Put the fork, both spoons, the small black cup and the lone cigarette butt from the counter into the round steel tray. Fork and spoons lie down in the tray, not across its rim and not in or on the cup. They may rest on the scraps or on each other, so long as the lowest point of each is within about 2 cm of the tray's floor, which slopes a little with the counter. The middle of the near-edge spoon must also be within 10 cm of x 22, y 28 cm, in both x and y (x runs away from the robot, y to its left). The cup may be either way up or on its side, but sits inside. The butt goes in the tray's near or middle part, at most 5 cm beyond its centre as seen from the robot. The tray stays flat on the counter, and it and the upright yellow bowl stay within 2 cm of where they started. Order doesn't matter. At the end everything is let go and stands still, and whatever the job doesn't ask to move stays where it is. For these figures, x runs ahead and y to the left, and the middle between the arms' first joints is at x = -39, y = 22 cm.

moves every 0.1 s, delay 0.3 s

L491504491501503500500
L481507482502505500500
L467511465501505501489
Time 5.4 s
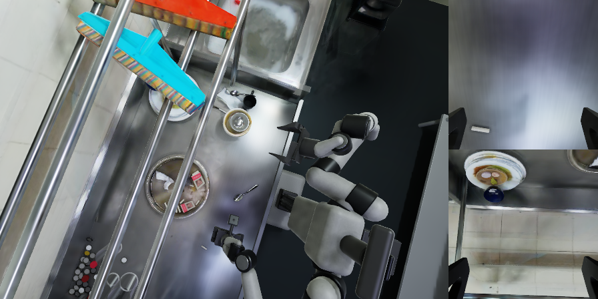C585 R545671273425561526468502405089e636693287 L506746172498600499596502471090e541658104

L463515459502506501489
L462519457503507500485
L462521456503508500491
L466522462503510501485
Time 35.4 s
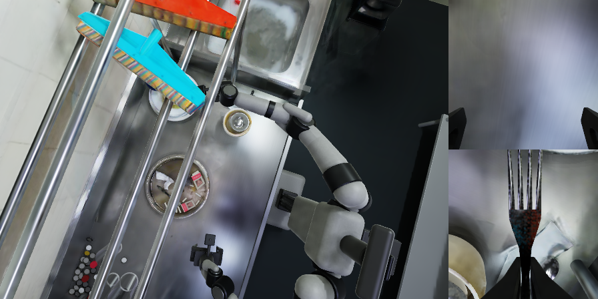C585 R495740336484599503487495599007e571677287 L483742158492598516598510485090e547656098

hold
R491500484500499502493
R483501468500498503493
R474502453500496504493
R469502445500496505493
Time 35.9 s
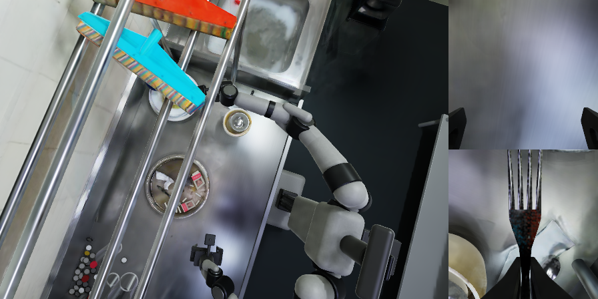C585 R495740335484599502488496599007e571678287 L483742158492598516598510485090e547656098

R466502439500495506493
R465502437499495505493
R466502439499496504493
R465501439500497505493
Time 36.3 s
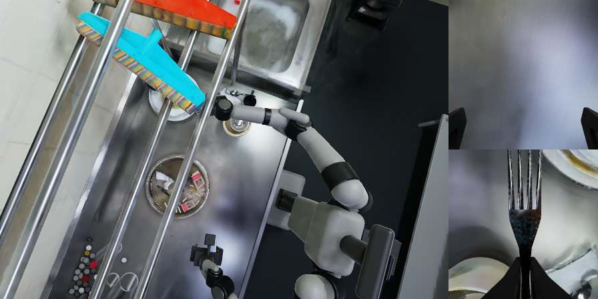C585 R485741317478598500484496599007e571682285 L483742158492598516598510485090e547656098

R464501437501496505493
R465503437500496505493
R465502440500497505493
R467505440500497505493
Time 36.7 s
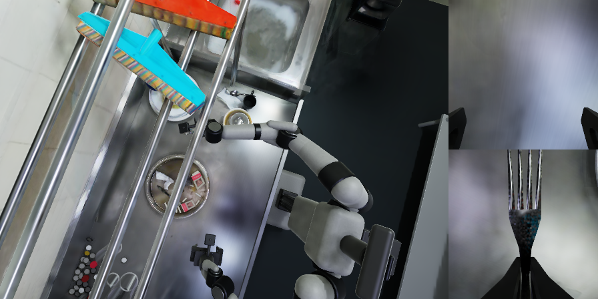C585 R472743292473596497479497598007e563689277 L483742158492598516598510485090e547656098

R467507441499497505493
R466507441499496506493
R466511443499495508493
R467515443499494509493
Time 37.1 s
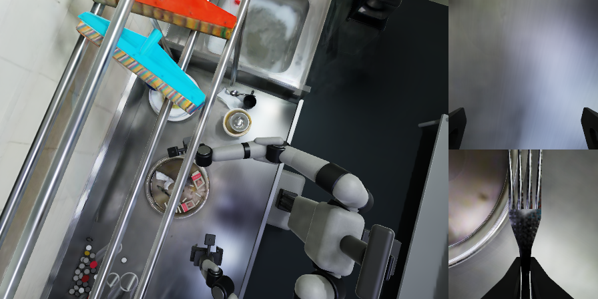C585 R459745267468595495474496597007e554694264 L483742158492598516598510485090e547656098

R477522462499496506493
R486525478499498504493
R492518494
R497514501
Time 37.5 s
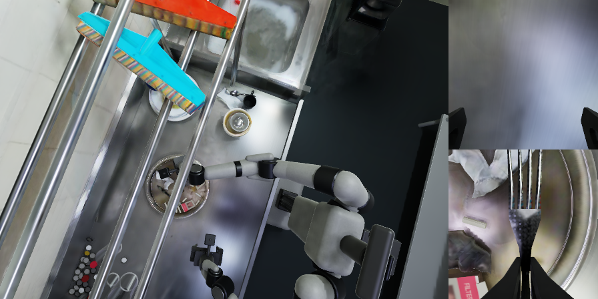C585 R447751245459591490467495594007e547697249 L483742158492598516598510485090e547656098

R497509503
R496504500
R496502501
R497502502
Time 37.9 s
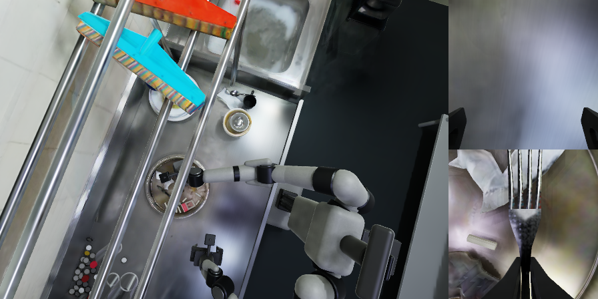C585 R445759242458590489467496594007e546698244 L483742158492598516598510485090e547656098

R498500502501500501517
R496497502501500501517
R497497502501500501514
R497497502
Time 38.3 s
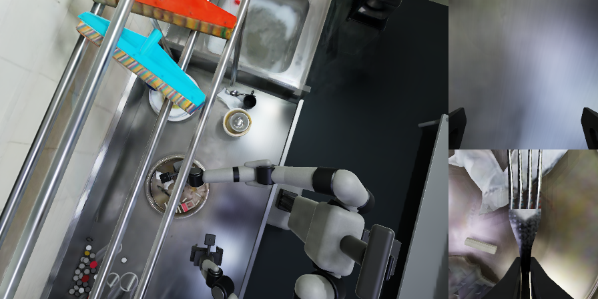C585 R444761242458590489466496594007e546697243 L483742158492598516598510485090e547656098

R497496502
R497495502
R498496501
R498497501
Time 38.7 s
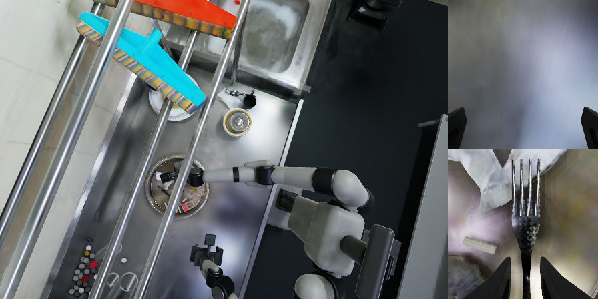C585 R445762242459590489466496594023e545697243 L483742158492598516598510485090e547656098

R499499502
hold
hold
hold
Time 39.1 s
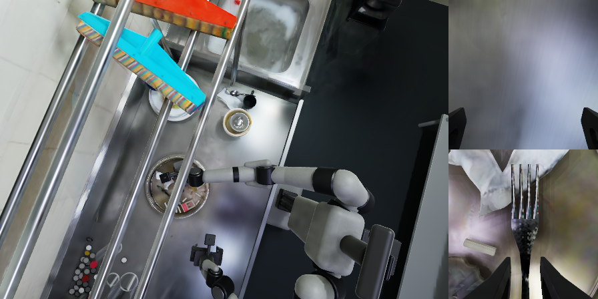C585 R444761242458590489466496594023e545697243 L483742158492598516598510485090e547656098

hold
R502493500
R504486501
R507483504
R514488510
R522490516499498498508
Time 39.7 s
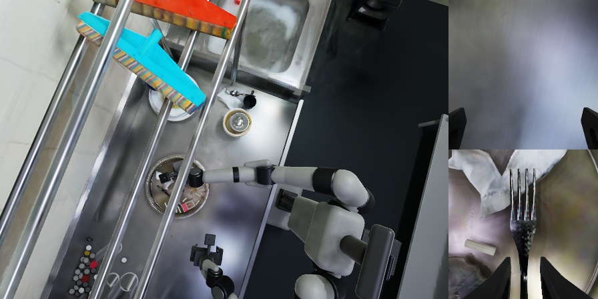C585 R444760242457590490467495594023e545697243 L483742158492598516598510485090e547656098

R527491519499496498508
R537492533500495498512
R546492542500494498509
R552496550501495497512
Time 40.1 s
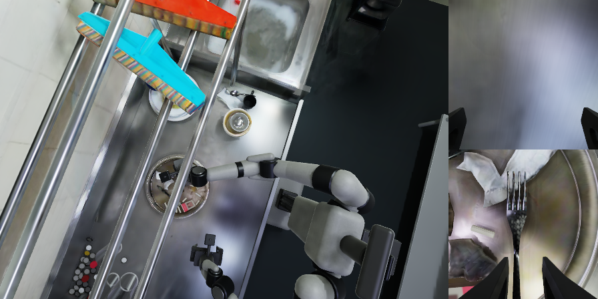C585 R446749245455589490465493594026e549700250 L483742158492598516598510485090e547656098

R554500552501496497508
R554502549500496497510
R553503550500496497507
R553502551500496498509
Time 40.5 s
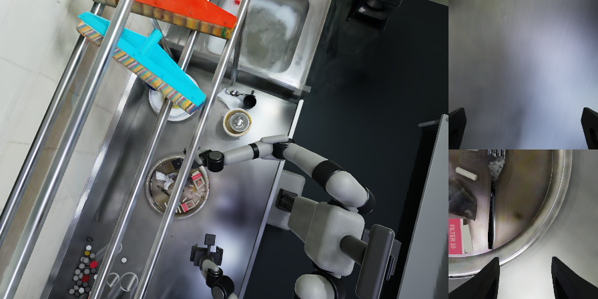C585 R463742261455588487457491590042e565702272 L483742158492598516598510485090e547656098

R553503548500496497506
R554507547500496497507
R554508546499496497505
R555510545499496496508
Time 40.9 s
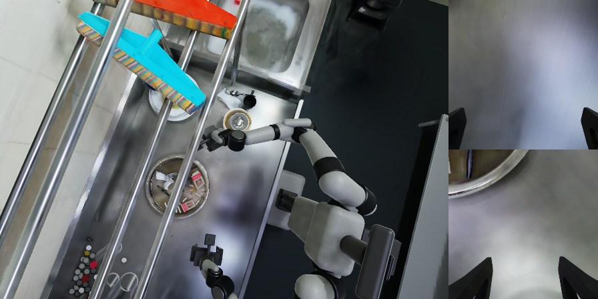C585 R482739281456589485452490587053e586700287 L483742158492598516598510485090e547656098

R555512543499496496506
R554513541500495496509
R555516540499495495507
R554520539498494495511
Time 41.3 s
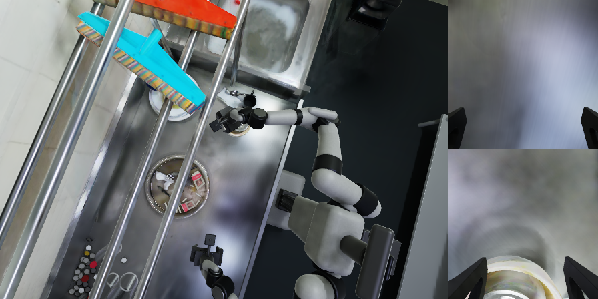C585 R501738302456588484448489585061e607697294 L483742158492598516598510485090e547656098

R554523542498495495509
R552528539498493496516
R548529538498492497513
R531531524498495497509
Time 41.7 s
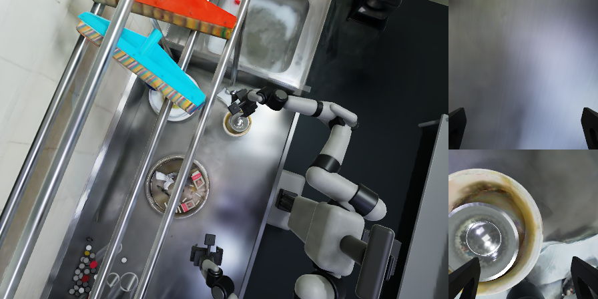C585 R520738321457589483442488580073e622697294 L483742158492598516598510485090e547656098

R515533511498498498500e500497502
R504521499499497499500e499495503
R504507502
hold
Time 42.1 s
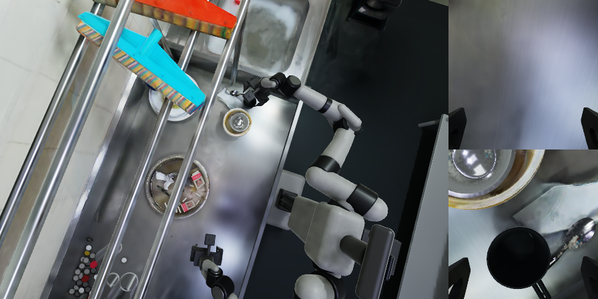C585 R535749335462590479435490576088e628700291 L483742158492598516598510485090e547656098

hold
hold
hold
hold
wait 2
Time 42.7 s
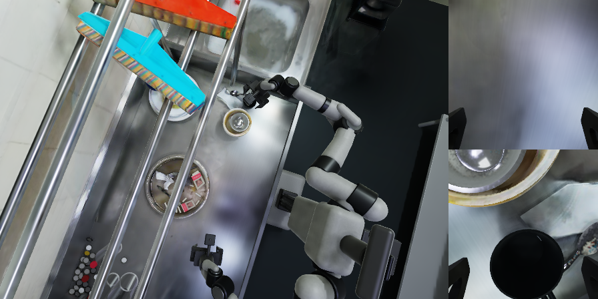C585 R536753334463590477434491574088e628699292 L483742158492598516598510485090e547656098

hold
R500509502
R501519504
R499527501
R495526500
R493516501
R494508502
